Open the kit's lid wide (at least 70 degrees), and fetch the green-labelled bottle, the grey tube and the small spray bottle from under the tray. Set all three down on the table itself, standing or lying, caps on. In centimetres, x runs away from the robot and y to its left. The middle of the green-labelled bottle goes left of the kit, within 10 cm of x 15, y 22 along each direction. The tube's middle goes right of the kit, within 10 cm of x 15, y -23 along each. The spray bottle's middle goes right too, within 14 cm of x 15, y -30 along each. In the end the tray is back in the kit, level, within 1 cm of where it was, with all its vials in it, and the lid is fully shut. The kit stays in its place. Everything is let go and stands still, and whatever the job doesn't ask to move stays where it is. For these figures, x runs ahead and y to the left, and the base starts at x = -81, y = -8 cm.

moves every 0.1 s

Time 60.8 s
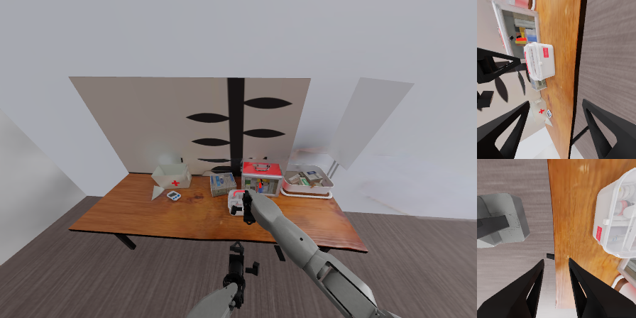C535 R517692363500600500508500600041e577642273 L500700327507553584495585447089e419649209 E500536

B520497503
B520497503
B520497503
B519497503
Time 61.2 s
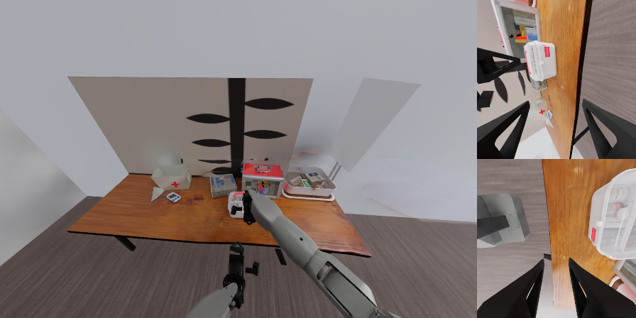C536 R518692360500600500508500600041e578642271 L502700325507553584495585447089e420649207 E500536

B519496503
B519496503
B519496503
B520497503
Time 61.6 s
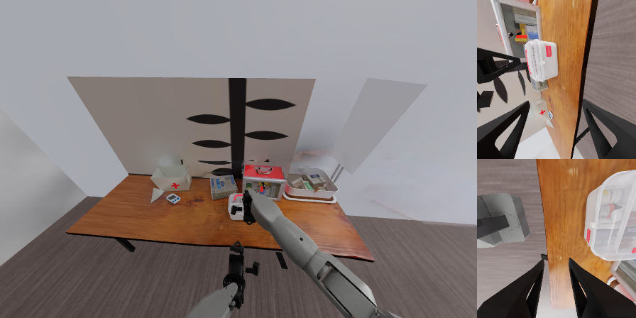C535 R520688360500600500508500600041e580638271 L503696325507553584495585447089e423645206 E500536

B520497503
B520497502
B520497503
B519497503
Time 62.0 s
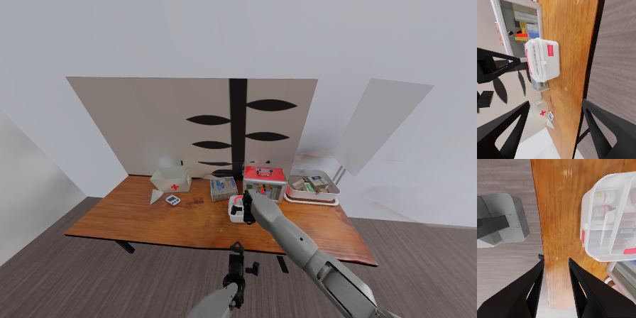C535 R520693362500600500509500600041e579642272 L503700327508553584494585447089e421649209 E500536

B519497503
B519497503
B519497503
B520497503
